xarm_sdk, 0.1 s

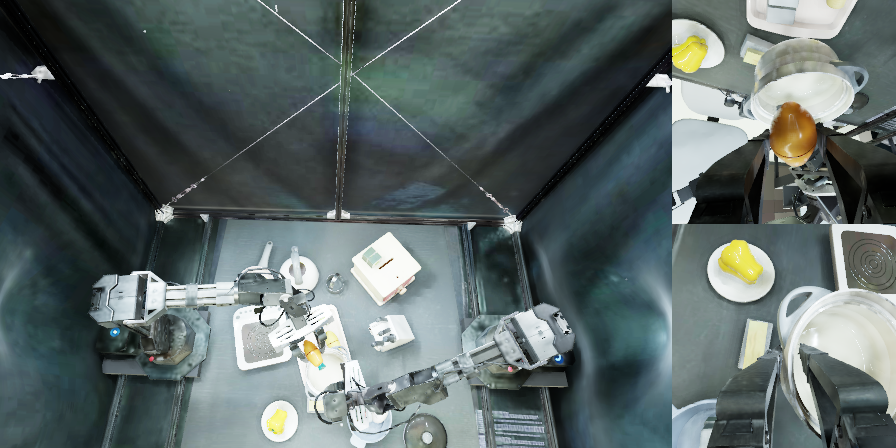R -134 16 142, 3 69 -72, 96 19 22, 11. L -49 56 218, -43 -26 -87, 52 -85 0, 33. Camera -196 14 1241, 44 0 -90, 2 -100 2
right.set_servo_cartesian([-134.1, 15.9, 142.4, 163.4, -41.1, 112.3])
right.set_gripper_position(156)
left.set_servo_cartesian([-49.1, 55.8, 218.0, -179.8, 29.9, 31.6])
left.set_gripper_position(454)

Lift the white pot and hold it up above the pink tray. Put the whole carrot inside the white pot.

right.set_servo_cartesian([-132.7, 24.7, 142.7, 164.1, -41.3, 110.4])
right.set_gripper_position(0)
left.set_servo_cartesian([-53.1, 48.0, 221.0, -180.8, 30.4, 31.3])
left.set_gripper_position(370)
